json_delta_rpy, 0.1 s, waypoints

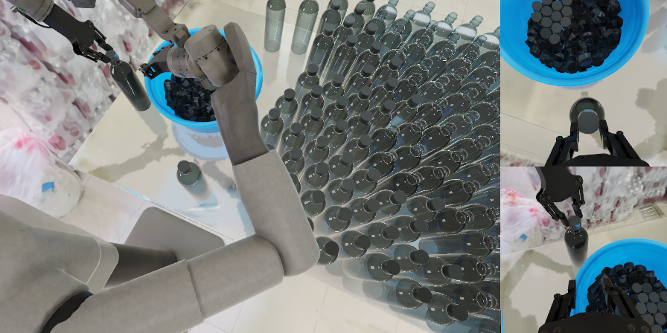R 467 -7 293, 18 79 -59, 97 -23 0, 35. L 478 154 236, 18 -45 -88, -93 -37 0, 27. Camera 164 -384 788, 31 14 -94, 40 -92 0

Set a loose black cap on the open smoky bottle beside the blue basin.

{"right": {"position": {"x": 0.0, "y": -0.6, "z": 0.1}, "rotation": {"roll": 0.1, "pitch": 0.0, "yaw": 0.1}}, "left": {"position": {"x": -0.7, "y": 3.2, "z": -7.9}, "rotation": {"roll": 3.1, "pitch": 1.2, "yaw": -0.5}, "grip": 0.17}}
